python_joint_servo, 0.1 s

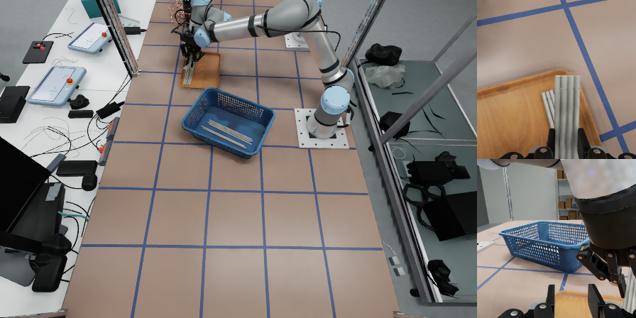R joints 81 -49 80 -55 -23 -157, 611 -81 158, -22 97 -14, 98 21 -5, 35. L joints -115 -132 -73 -57 114 -95, 691 29 99, 27 30 -91, 92 -35 16, 24. Camera 459 1128 1024, -3 -48 -87, -100 0 4
right.servo_j([1.409, -0.861, 1.400, -0.964, -0.398, -2.741])
right.gripper.move(0.035)
left.servo_j([-2.001, -2.296, -1.274, -0.988, 1.994, -1.651])
left.gripper.move(0.024)

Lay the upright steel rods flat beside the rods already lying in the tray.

right.gripper.move(0.036)
left.servo_j([-1.916, -2.327, -1.246, -1.123, 1.723, -1.839])
left.gripper.move(0.000)
